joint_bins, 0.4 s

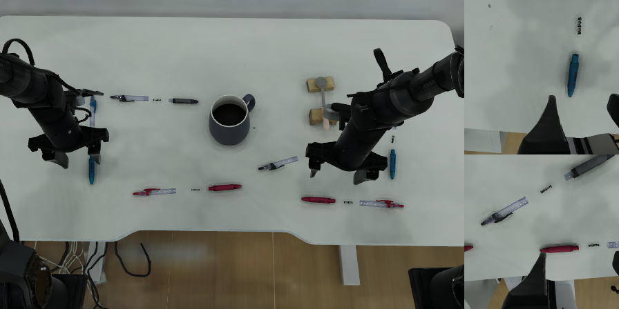R joints 23 120 -43 13 20 21, 239 -181 82, -7 7 -99, -17 -98 -6, 80. L joints 7 122 -52 1 28 -5, 282 330 66, -11 -2 -99, 14 -99 0, 60. Camera -62 24 826, 42 0 -91, -1 -100 0

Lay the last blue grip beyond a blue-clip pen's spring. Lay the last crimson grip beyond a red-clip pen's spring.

121 116 136 133 123 124 207 128 121 134 128 124 128 154
